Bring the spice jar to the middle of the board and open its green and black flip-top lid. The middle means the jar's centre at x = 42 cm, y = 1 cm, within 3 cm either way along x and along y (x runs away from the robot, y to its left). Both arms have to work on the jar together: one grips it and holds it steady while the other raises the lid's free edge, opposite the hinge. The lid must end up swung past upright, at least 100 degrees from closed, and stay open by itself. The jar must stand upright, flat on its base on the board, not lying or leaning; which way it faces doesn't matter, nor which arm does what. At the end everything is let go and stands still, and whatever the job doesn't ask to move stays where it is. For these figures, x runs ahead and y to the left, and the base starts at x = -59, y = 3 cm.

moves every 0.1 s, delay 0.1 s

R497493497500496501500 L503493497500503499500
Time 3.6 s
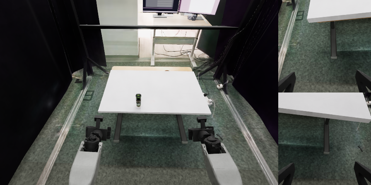C545 R587686358510561579599486498089e577654207 L441686361491562578599515500089e447654210 E500544

R494486495500493501500 L505484496501506499500
R491476488501488502500 L509474489502511498500
R486471483501484503500 L511469484502514497500
R483472478501483502500 L513470479502515498500
R483475476501483502500 L515473477502516498500
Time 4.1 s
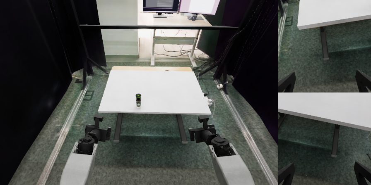C545 R582676353492560580598491517089e587653202 L446677356507561579598509484089e439653205 E500544

R479478474501483503500 L519477475502516497500
R478480473501482503500 L519479474502516497500
R478482473502483502500 L521480473503516498500
R477484472502483502500 L522481472503516498500
R477486471501483503500 L522484472502515497500
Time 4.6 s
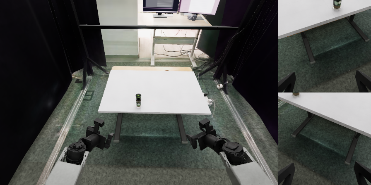C545 R571667342467557575590495543089e601648194 L456668345530558576591504460089e425649196 E500544

R475488471500482503500 L522486471502515497500
R477489472501482503500 L523486471502516497500
R476489471502482503500 L525487470502516497500e472484488
R480492476501486502500 L519490477502513498500
R484495481500490501500 L515493481502511498500
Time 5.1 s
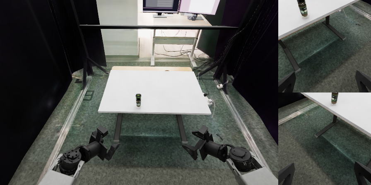C545 R557660327439551561570500571089e615642189 L469660328555552565576500435089e413642188 E500544

R490496489501494501500 L508495489501507499500
R493497493501496501500 L505496493501504499500
R497500496 L503497498
R498500499 L502497500
L501498501
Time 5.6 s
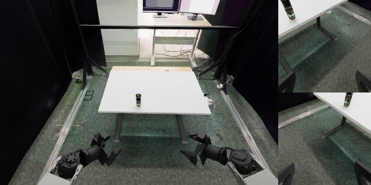C545 R553658322433550556564500577089e618640187 L472659324562551560570499429089e409639187 E500544

L501497501
L501497501
L501498501
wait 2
B505500500
B510500500
B515500500
B519500500
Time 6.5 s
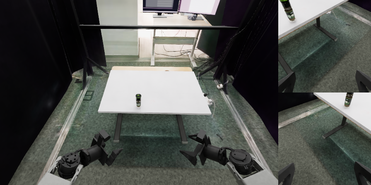C545 R553659322433550555564500577089e618640188 L472659324562550560570499429089e409639187 E500544

B520499500
B520499500
B520499500
B520499500
B520499500
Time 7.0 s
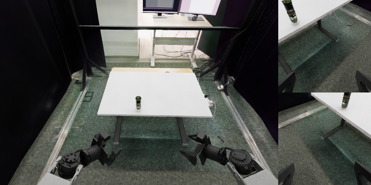C544 R552658326433550555564500577089e618640192 L471659327562550560570499429089e408639190 E500544

B521499499
B521498500
B521498500
B520498500
B520498500
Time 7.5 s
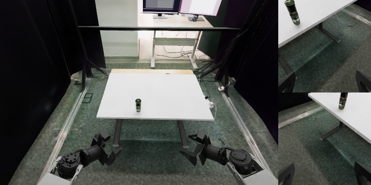C544 R553659325433550554563500578089e620641192 L472660326561550561571499429089e411640188 E500544

B520498500
B520498500
B520498500
B520498500
B520499500
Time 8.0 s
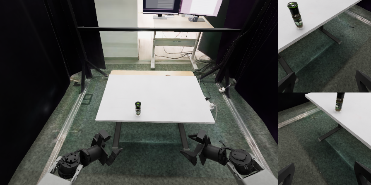C545 R553660326432550554563500578089e620641192 L472660326561550561571499430089e411641188 E500544

B520499500
B520499500
B520498500
B520498500
B520498500
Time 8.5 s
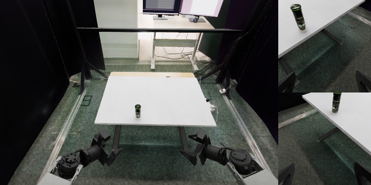C545 R552659323432550554563500578089e619640190 L471659324561550561571499430089e410640186 E500544

B521498500
B521498500
B521498500
B520498500
B520498500
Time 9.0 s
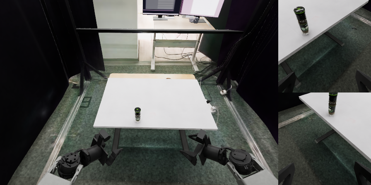C545 R556658322433550555563500577089e622639188 L475658324562550560570499429089e412638187 E500544

B520499500
B520499500
B520499500
B520498500
B520498500
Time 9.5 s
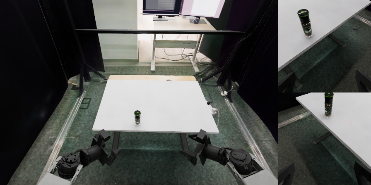C544 R555663328433550555563500577089e621644194 L474663329562550561571499429089e411644192 E500544

B520498500
B521498500
B521498500
B521498500
B521498500
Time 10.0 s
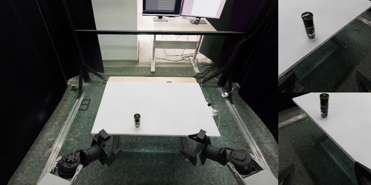C545 R553657324432550554563500578089e619639191 L472658325561550561571499430089e410638187 E500544

B520499500
B520499500
B520499500
B520498500
B520498500
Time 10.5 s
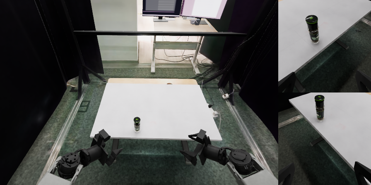C544 R552658324433550554563500578089e618639190 L471658325561550561571499429089e409638187 E500544

B520498500
B520498500
B520498500
B520498500
B520498500
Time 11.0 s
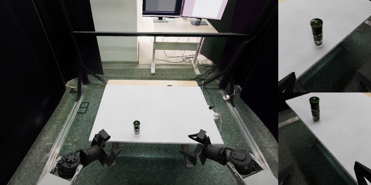C544 R549657327432550554563500578089e616638193 L468658327561550561571499430089e407638190 E500544

B520498500
B521499500
B521499500
B521499500
B520498500
